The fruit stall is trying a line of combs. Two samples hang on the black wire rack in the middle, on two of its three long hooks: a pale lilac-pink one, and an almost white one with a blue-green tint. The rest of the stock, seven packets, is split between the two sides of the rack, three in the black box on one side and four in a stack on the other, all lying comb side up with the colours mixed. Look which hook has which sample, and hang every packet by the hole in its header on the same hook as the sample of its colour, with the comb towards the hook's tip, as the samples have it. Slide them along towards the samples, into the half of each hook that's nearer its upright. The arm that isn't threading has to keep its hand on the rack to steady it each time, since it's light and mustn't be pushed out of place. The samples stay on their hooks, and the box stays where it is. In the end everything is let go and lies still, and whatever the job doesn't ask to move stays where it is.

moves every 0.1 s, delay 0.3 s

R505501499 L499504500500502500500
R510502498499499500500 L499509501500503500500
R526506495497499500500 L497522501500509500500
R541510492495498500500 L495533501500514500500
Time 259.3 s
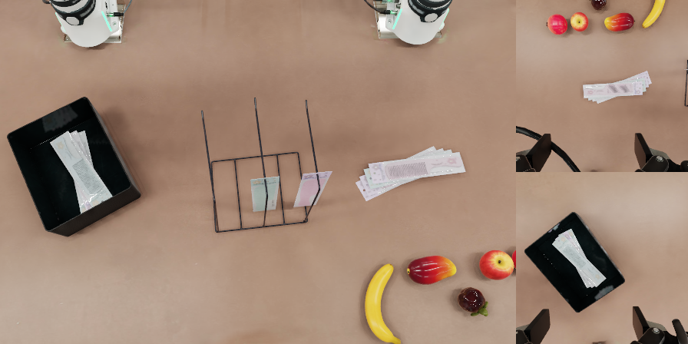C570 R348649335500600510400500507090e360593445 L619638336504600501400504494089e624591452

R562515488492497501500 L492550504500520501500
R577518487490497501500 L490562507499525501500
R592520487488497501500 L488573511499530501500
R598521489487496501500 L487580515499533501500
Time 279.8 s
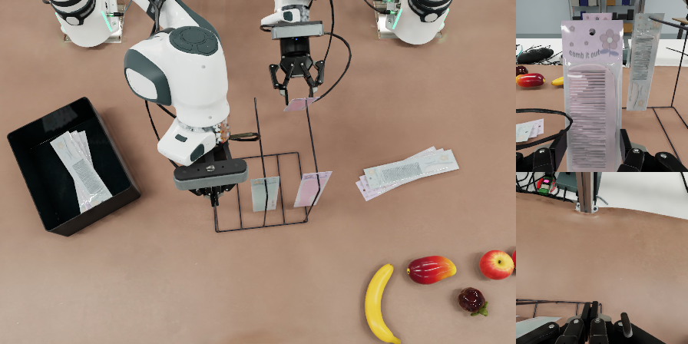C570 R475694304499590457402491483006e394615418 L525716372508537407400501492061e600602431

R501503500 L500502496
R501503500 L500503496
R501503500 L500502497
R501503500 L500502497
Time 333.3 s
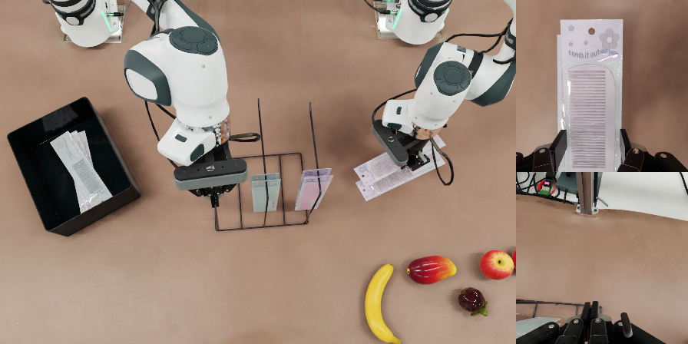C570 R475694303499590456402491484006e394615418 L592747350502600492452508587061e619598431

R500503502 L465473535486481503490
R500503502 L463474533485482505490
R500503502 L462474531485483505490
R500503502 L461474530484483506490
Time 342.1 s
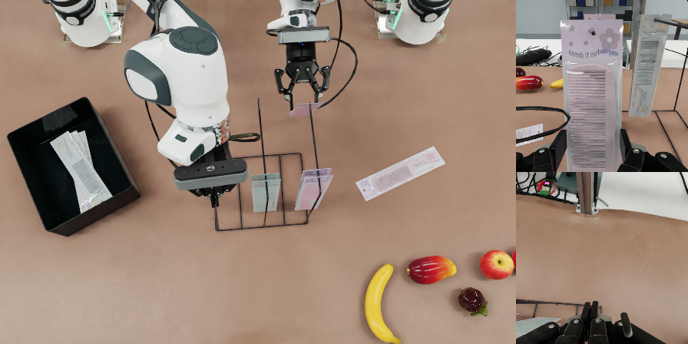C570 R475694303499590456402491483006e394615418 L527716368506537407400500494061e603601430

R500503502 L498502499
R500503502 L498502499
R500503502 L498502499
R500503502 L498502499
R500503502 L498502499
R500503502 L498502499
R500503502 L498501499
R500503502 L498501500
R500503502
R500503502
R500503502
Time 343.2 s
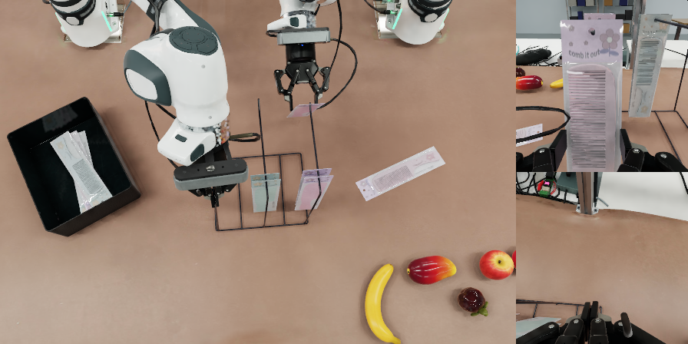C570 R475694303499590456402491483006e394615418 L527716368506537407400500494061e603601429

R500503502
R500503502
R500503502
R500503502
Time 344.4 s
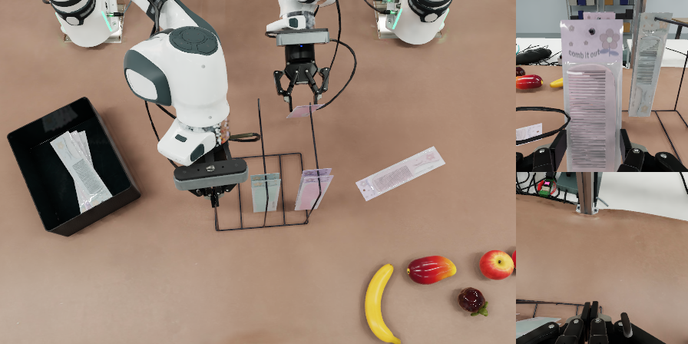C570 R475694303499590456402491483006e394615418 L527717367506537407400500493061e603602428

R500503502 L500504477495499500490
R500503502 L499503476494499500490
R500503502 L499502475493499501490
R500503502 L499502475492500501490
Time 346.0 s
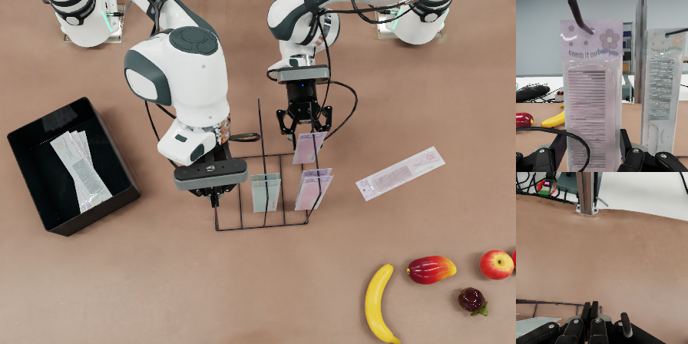C570 R475694303499590456402491483006e394615418 L529719342507510401400503493061e598617411

R500503502 L500500476495500503490
R500503502 L500500474497500503490
R500503502 L500499473
R500503502 L501498473
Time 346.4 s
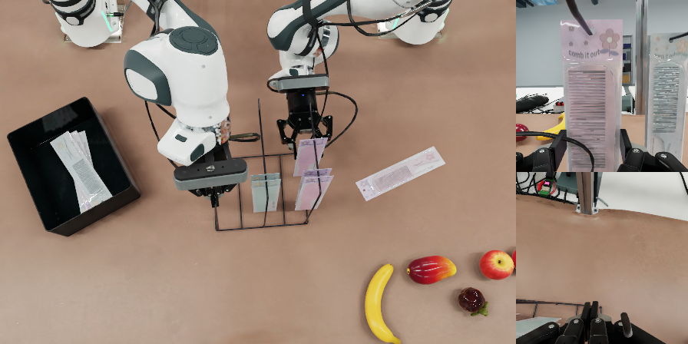C570 R475694303499590456402491483006e394615418 L529719336507502400400503493061e597621407

R500503502 L501499473e513505490
R500503502 L501500472e515505490
R500503502 L502500473
R500503502 L502500474
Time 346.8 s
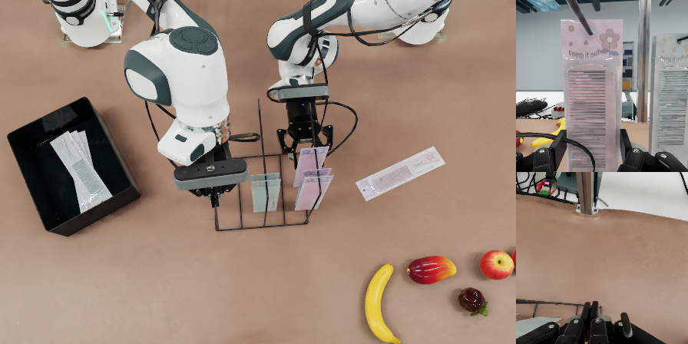C570 R475694303499590456402491483006e394615418 L529719329508499400400501492061e597624405

R500503502 L500500480
R500503502 L499500485
R500503502 L498500490
R500503502 L498500493
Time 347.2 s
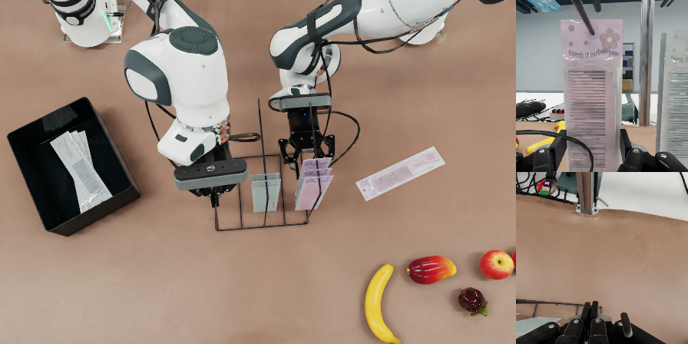C570 R475694303499590456402491483006e394615418 L530718323508498400400500492061e599626403

R500503502 L498500494
R500503502 L498500495
R500503502 L500500495
R500503502 L501500497
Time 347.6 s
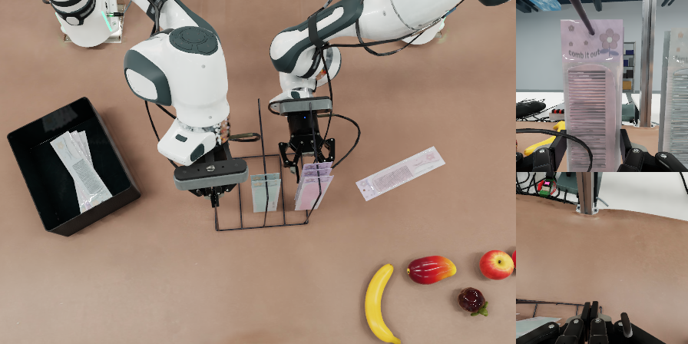C570 R475694303499590456402491483006e394615418 L530718321508499400400500492061e600626402

R500503502
R500503502 L500498501
R500503502 L499498503
R500503502 L499497503
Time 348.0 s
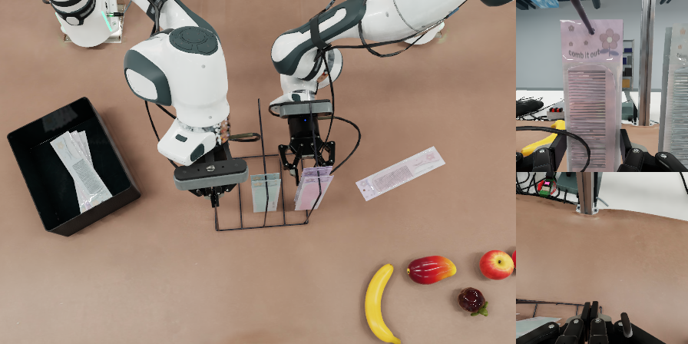C570 R475694303499590456402491483006e394615418 L530719319507500400400500493061e601626402

R500503502 L500498502
R500503502 L501499501
R500503502 L501499501
R500503502 L501499501
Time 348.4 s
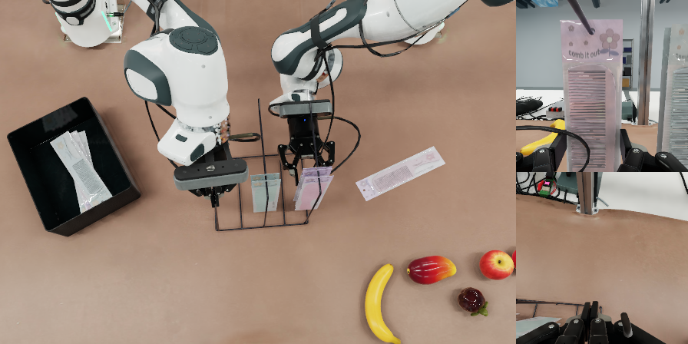C570 R475694303499590456402491483006e394615418 L529719320507501400400500493061e601626402

R500503502 L501499501
R500503502 L501499502500500499529
R500503502 L501499502500500500529
R500503502 L501499503500500500529
R500503502 L501499503500500500519
R500503502 L502499508500500500506
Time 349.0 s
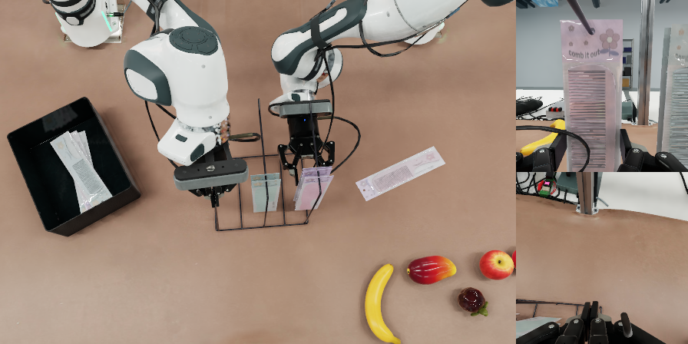C570 R475694303499590456402491483006e394615418 L529719320507501400400500493066e601626402

R500503502 L502499513
R500503502 L506498527502500497500e505491505
R500503502 L509496540504499496500e507484510
R500503502 L522492550511499491500
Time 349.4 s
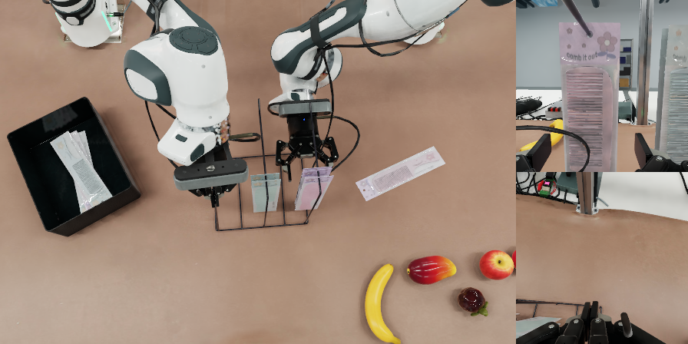C570 R475694303499590456402491483006e394615418 L528719321506501400400500494089e601626402

R500503502 L532487554516500487500
R500503502 L542483547522502483500
R500503502 L550480540525504482500
R500503502 L554481529525506482500
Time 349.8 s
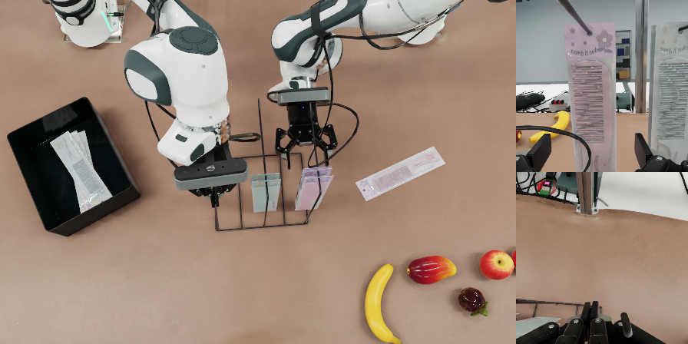C570 R475694303499590456402491483006e394615418 L529720331506508401400505494089e604622404

R500503502 L555482523523506483500
R500503502 L553485518521506484500
R500503502 L549487515520506485500
R500503502 L546487511520507486500
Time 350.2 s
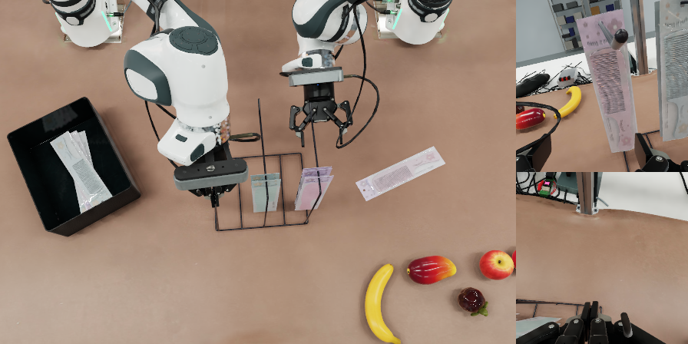C570 R475694303499590456402491483006e394615418 L539718342504535406403523504089e614605420

R500503502 L545485508519508487500
R500503502 L541484504518508489500
R500503502 L538484500517508491500
R500503502 L531487497516508494500
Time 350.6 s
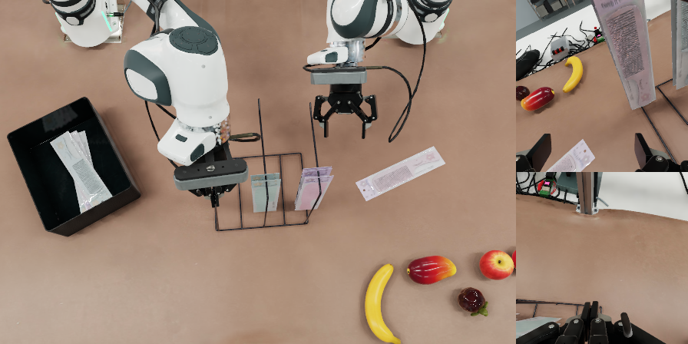C570 R475694303499590456402491483006e394615418 L553719348503559420409535522089e613593446

R500503502 L526491496515508496500
R500503502 L522495495514507498500
R500503502 L519497496513507498500
R500503502 L515499497512507499500
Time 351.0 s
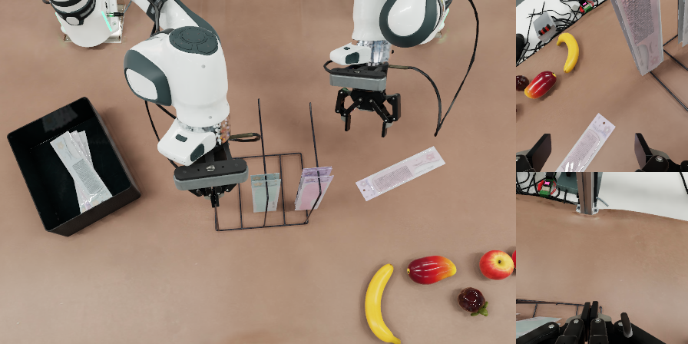C570 R475694303499590456402491483006e394615418 L567718350504576435418540541089e607592461

R500503502 L511502499513507499500
R500503502 L510507499514508500500
R500503502 L511511498516508500500
R500503502 L516517497518509499500
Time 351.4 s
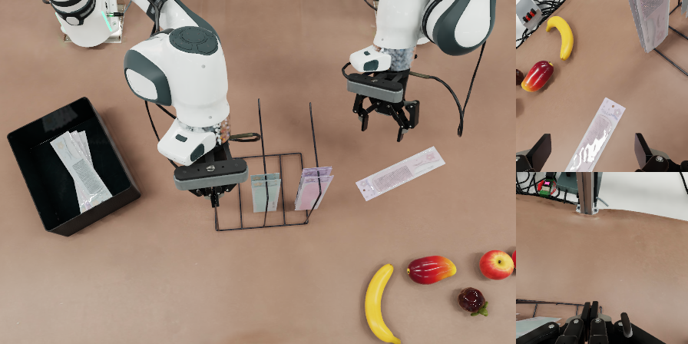C570 R475694303499590456402491483006e394615418 L574717349504582444424539552089e610591462

R500503502 L518520496519509498500
R500503502 L520526494521511498500
R500503502 L522529490522513497500
R500503502 L523539484524516497500
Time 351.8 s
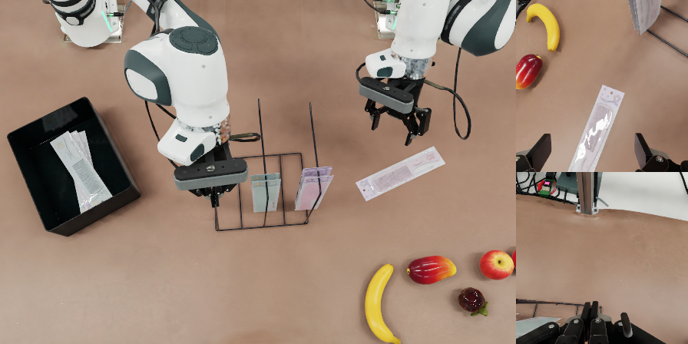C570 R475694303499590456402491483006e394615418 L582719349501591458432531566089e616590459

R500503502 L525548479526517498500
R500503502 L522561477525516499500
R500503502 L518571475523514499500
R500503502 L512574477518510500500
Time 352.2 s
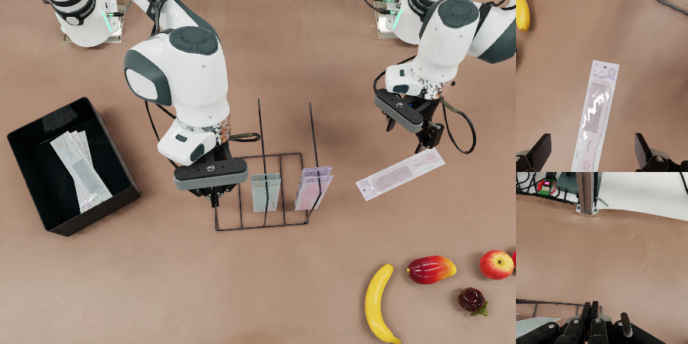C570 R475694303499590456402491483006e394615418 L592727348501597477446520582089e620592449

R500503502 L507573479514507501500
R500503502 L504563483509504500500
R500503502 L503553485506502500500
R500503502 L501538486
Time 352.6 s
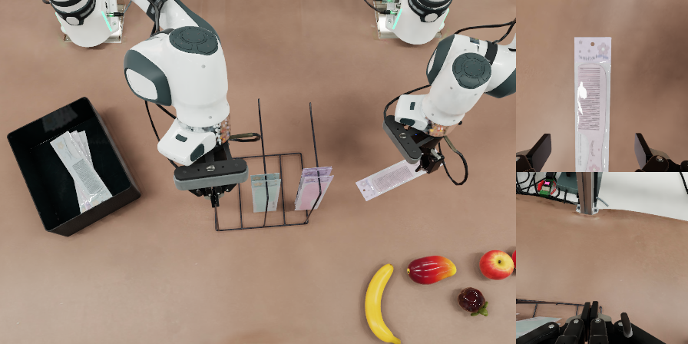C570 R475694303499590456402491483006e394615418 L597743345500600493457506590089e621597433

R500503502 L501527488
R500503502 L502516489
R500503502 L503510490
R500503502 L503506491
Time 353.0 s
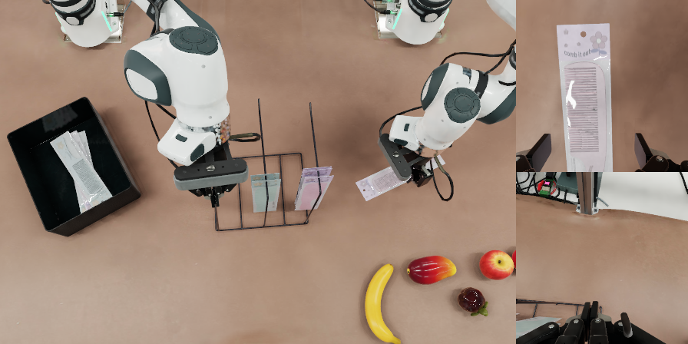C570 R475694303499590456402491483006e394615418 L598757344499600500460499592089e622604419

R500503502 L503506491
R500503502 L502506492
R500503502 L501506495
R500503502 L499505498
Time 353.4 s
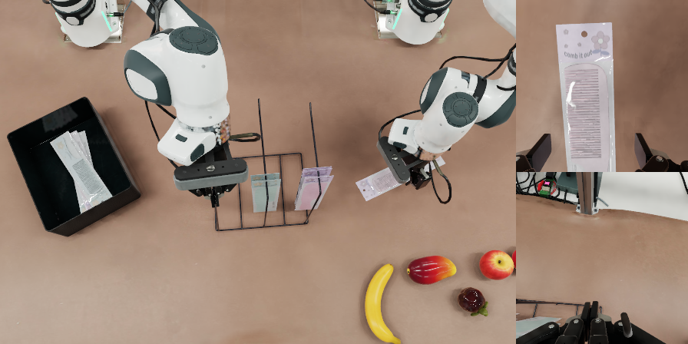C570 R475694303499590456402491483006e394615418 L598759342499600500461500592089e622606416

R500503502 L498503500
R500503502 L498500502
R500503502 L498498502
R500503502 L499497502
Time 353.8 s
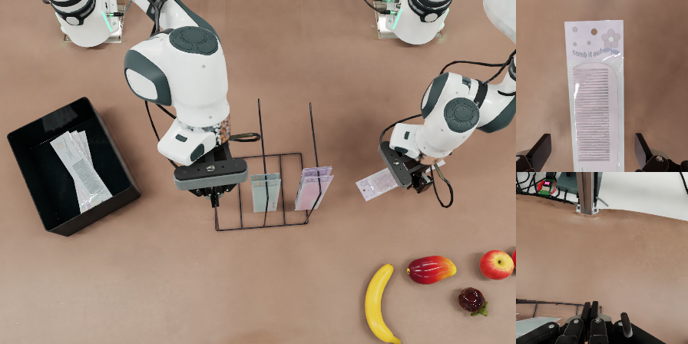C570 R475694303499590456402491483006e394615418 L599761341499600500460499592089e623607415

R500503502 L501497502
R500503502 L502497501
R500503502 L502497501
R500503502 L502497502
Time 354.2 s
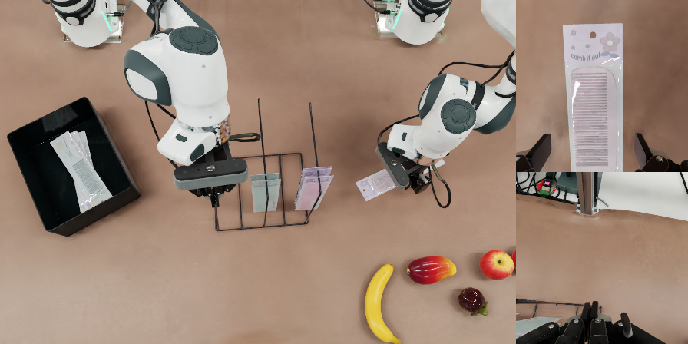C570 R475694303499590456402491483006e394615418 L598761341499600500459499591089e622608414

R500503502 L501497502
R500503502 L501497502
R500503502 L501498502
R500503502 L501500503
R500503502 L501502503
R500503502 L501504503500499500500
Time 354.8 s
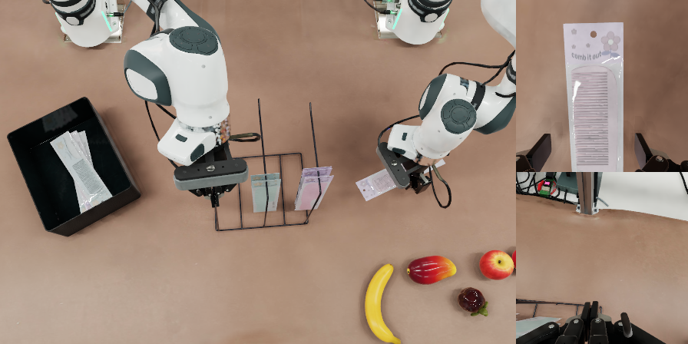C570 R475694303499590456402491483006e394615418 L598761341500600500459499591089e622608414

R500503502 L501505504
R500503502 L500506504
R500503502 L500506505
R500503502 L500506505
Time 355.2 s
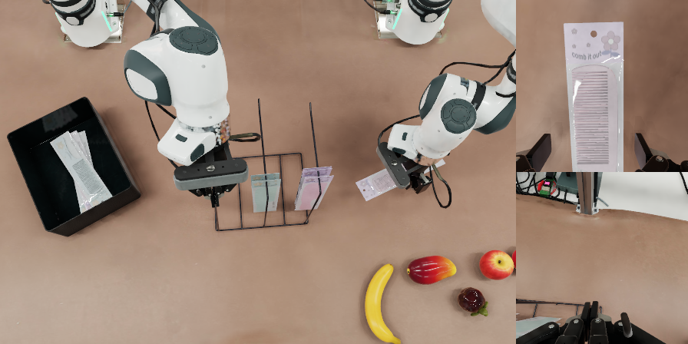C570 R475694303499590456402491483006e394615418 L598761341500600500459500591089e622607414

R500503502 L500506505
R500503502 L500506504
R500503502 L499506504
R500503502 L499506503
R500503502 L499505501
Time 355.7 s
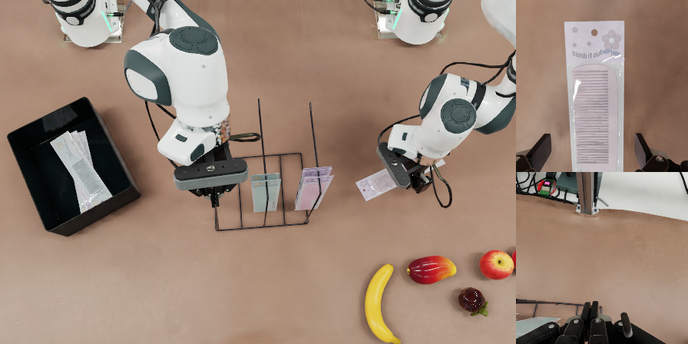C570 R475694303499590456402491483006e394615418 L599761341500600500459500591089e622607414

R500503502 L499504499
R500503502 L498503498
R500503502 L498502498
R500503502 L499502498
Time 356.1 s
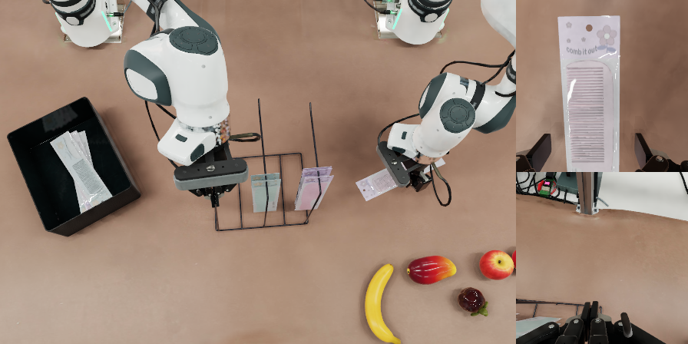C570 R475694303499590456402491483006e394615418 L599762342500600501459499591089e622608414

R500503502
R500503502
R499503502
R499503502
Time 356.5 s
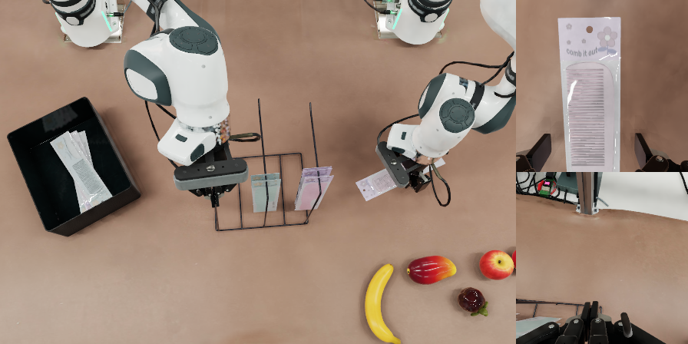C570 R475694303499590456402491483006e394615418 L598763342500600500459499591089e622608414

R500503502
R500503502 L500499499500499500462
R500503502 L500499499500499500462
R500503502 L500499499500499500463
R500503502 L500499499500500500479
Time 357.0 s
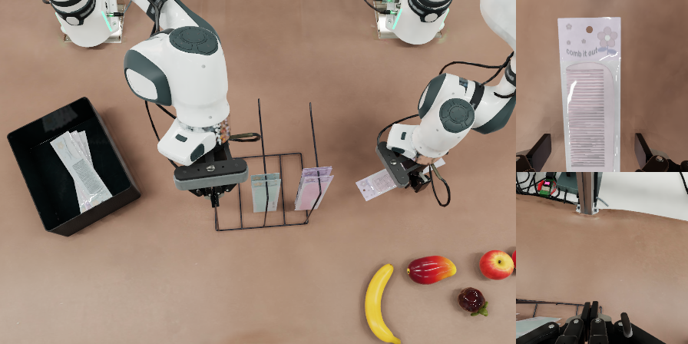C570 R475694303499590456402491483006e394615418 L598763342500600500458499591089e622608414

R500503502 L500499499500500500491
R499503502 L500499499500500500491
R499503502 L500499499500500500491
R500503502
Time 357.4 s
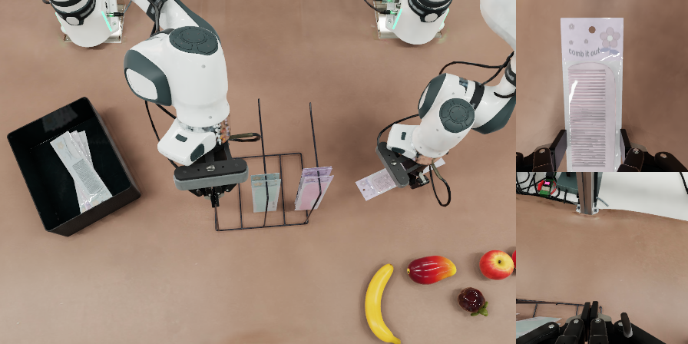C570 R475694303499590456402491483006e394615418 L598763342500600500458500591061e622608414

R500503502
R500503502
R499503502
R500503502
R499503502
R499503502
R500503502
R499503502
R500503502
R500503502
R499503502
R500503502
R500503502
R499503502
R499503502
R500503502
R499503502 L500495501
R499503502 L500490501
R499503502 L496477505499496499490
R500503502 L493464509498492499490
R500503502 L486453517495484499490
R499503502 L480447527493479499490
R499503502 L474449538490475499490
R499503502 L471452546489473500490
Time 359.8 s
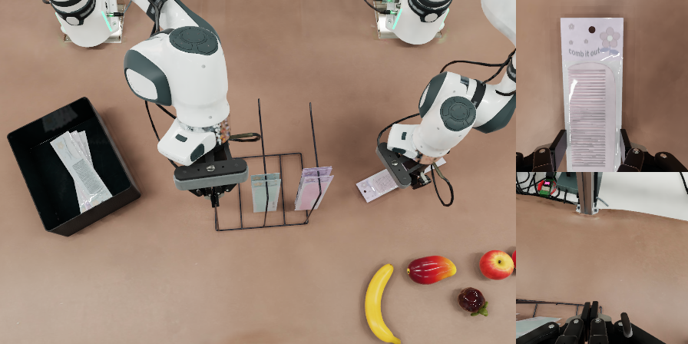C570 R475694303499590456402491483006e394615418 L597757340500600498452502588061e621605418

R500503502 L470457547487473501490
R499503502 L471462545485474502490
R500503502 L473467542484476504490
R500503502 L473471540484477505490
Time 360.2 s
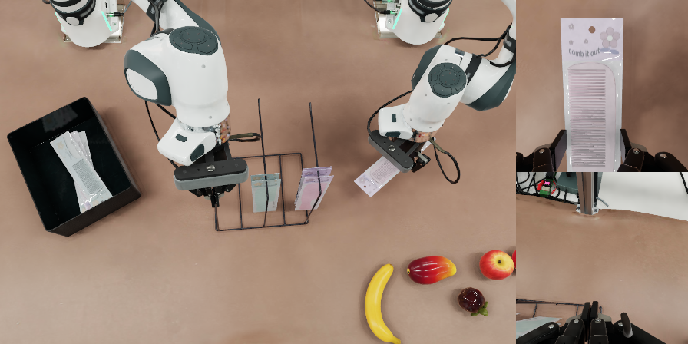C570 R475694303499590456402491483006e394615418 L589745347503600491433509574061e619598430

R499503502 L473473538484480506490
R499503502 L473474537484481506490
R499503502 L472474536483482506490
R500503502 L471474535483483506490
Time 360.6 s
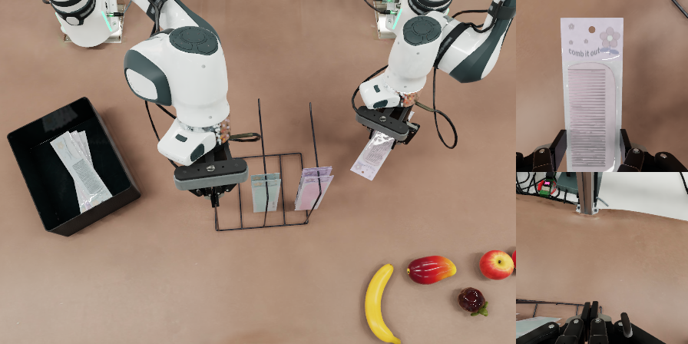C570 R475694303499590456402491483006e394615418 L580737357505597477416516552061e617593445

R499503502 L470473535482484507490
R499503502 L471473534481485507490
R500503502 L472473533479485507490
R500503502 L472473532477485507490e495503559
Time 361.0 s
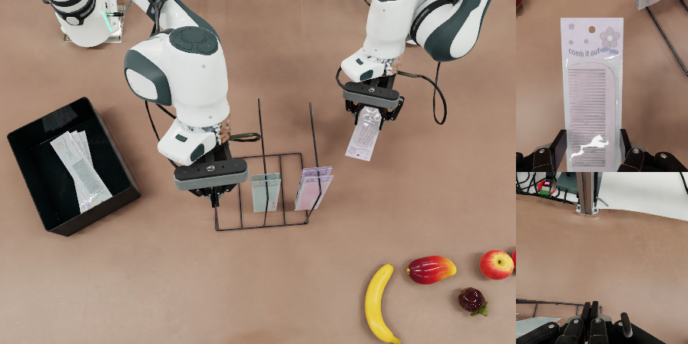C570 R475694303499590456402491483006e394615418 L570731366505593463407518532061e617591456

R499503502 L470472531475486506490e494505558
R499503502 L466471530473487507490
R500503502 L459471530471490507490
R499503502 L452470527469491508490
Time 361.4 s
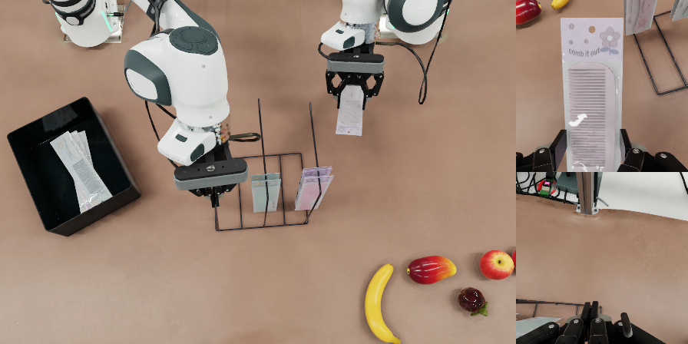C570 R475694303499590456402491483006e394615418 L558725376505585447402515514061e614591469

R499503502 L447470519469494508490
R499503502 L443473512469496508490
R499503502 L451482501476498507490
R500503502 L459495495485499506490
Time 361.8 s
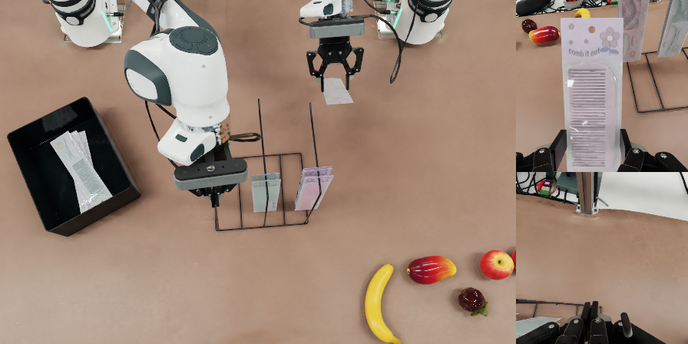C570 R475694303499590456402491483006e394615418 L546718385508567426401510498061e611592479

R499503502 L467508486494499505490
R499503502 L473515479499497505490e501514338
R499503502 L479526474505496505490e502522353
R499503502 L487542473509497502490
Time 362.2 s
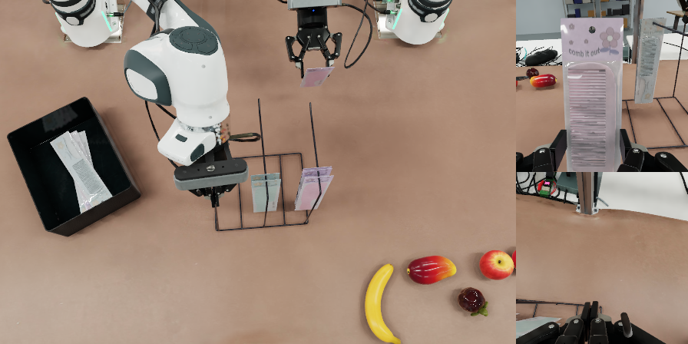C570 R475694303499590456402491483006e394615418 L533708387505537407400504497061e605594474

R499503502 L493543479509498500490
R499503502 L495530484506499499490
R499503502 L494515493
R500503502 L493506499
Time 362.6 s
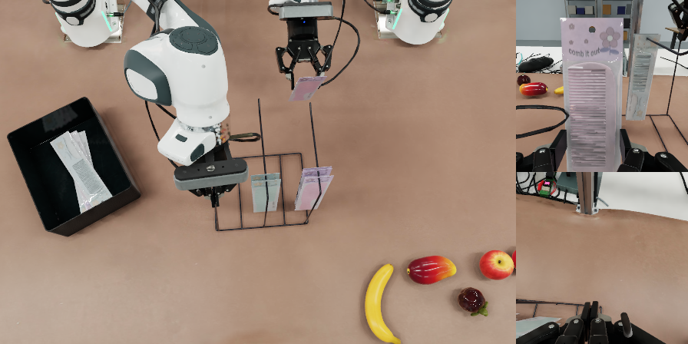C570 R475694303499590456402491483006e394615418 L528710377505534406400499494061e605596441

R499503502 L493502503
R499503502 L494503503500503498490
R499503502 L496504501500502498490
R499503502 L498506500
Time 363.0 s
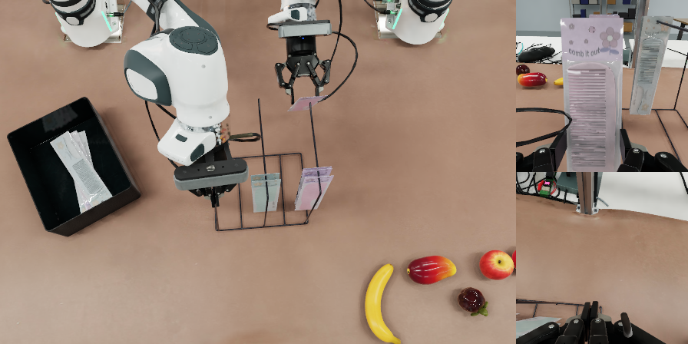C570 R475694303499590456402491483006e394615418 L528715372507538408400498492061e604600431

R499503502 L498506501
R499503502 L497506503
R499503502 L496506504
R499503502 L496506505
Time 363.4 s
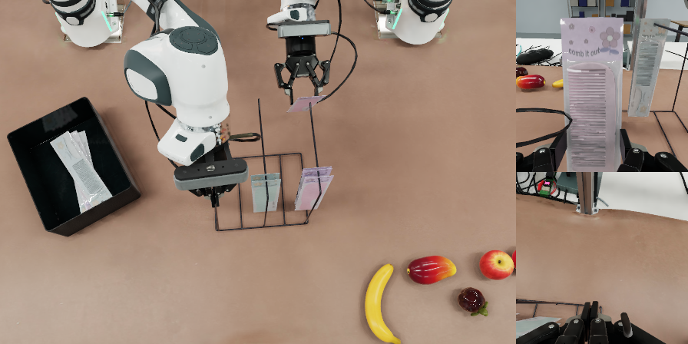C570 R475694303499590456402491483006e394615418 L527714371506537407400499493061e604600431

R499503502 L496506505
R499503502 L497506504
R499503502 L498505503
R499503502 L499504501
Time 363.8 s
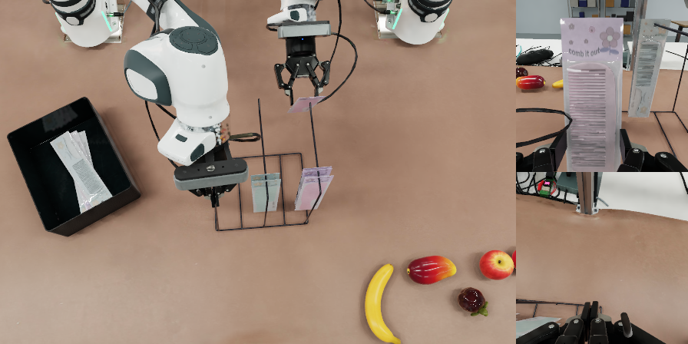C570 R475694303499590456402491483006e394615418 L527714371506537407400499493061e604600431

R499503502 L500502499
R499503502
R499503502
R499503502
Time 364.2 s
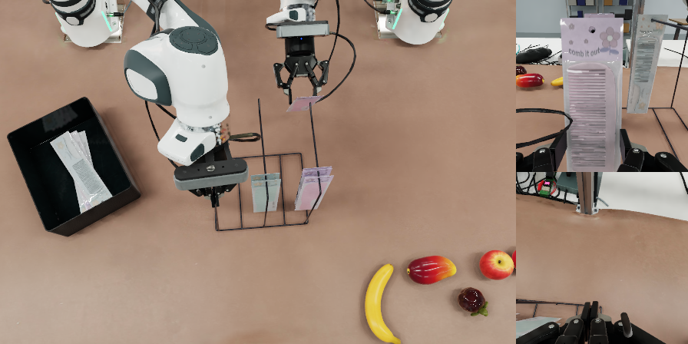C570 R475694303499590456402491483006e394615418 L527716372506537407400499494061e603601430

R499503502
R499503502
R499503502
R499503502 L501499499
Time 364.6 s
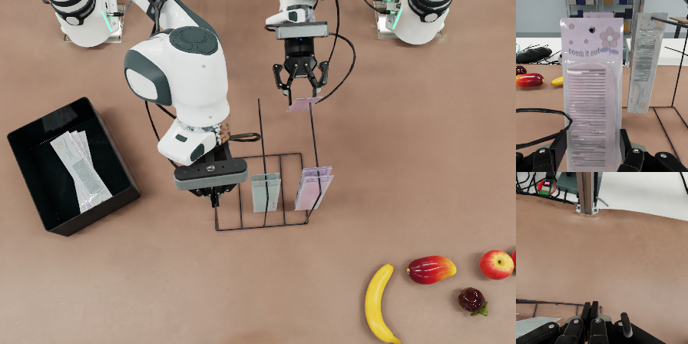C570 R475694303499590456402491483006e394615418 L526716372506538408400500494061e603601429

R499503502 L502499498
R499503502 L502500497
R499503502 L502500497
R499503502 L502500496
R499503502 L502500496
R499503502 L502500495
R499503502 L502500495
R499503502 L502501496
R499503502 L502501497
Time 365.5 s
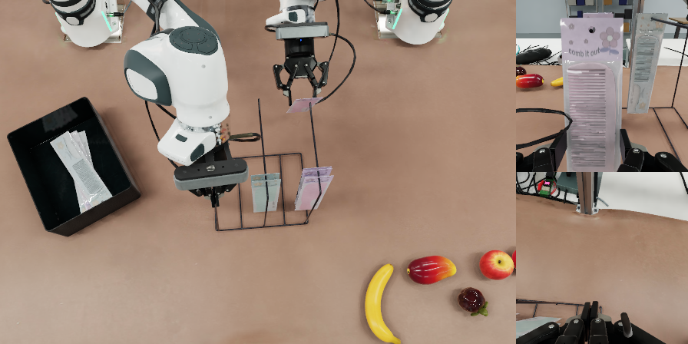C570 R475694303499590456402491483006e394615418 L527716371506537407400500494061e603601429

R499503502 L501501497
R499503502 L501501498
R499503502 L501501498
R499503502 L501501498
